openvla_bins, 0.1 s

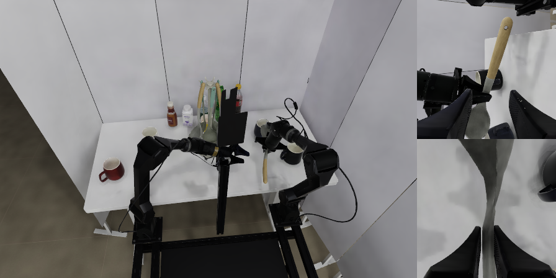R 279 55 1248, -6 46 88, 95 29 -9, 13. L 158 84 1168, 94 25 25, -35 67 66, 43. Camera 1044, 0 -70 -71

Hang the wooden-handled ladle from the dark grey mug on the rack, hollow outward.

128 128 128 128 128 128 0 138 134 131 136 131 134 111
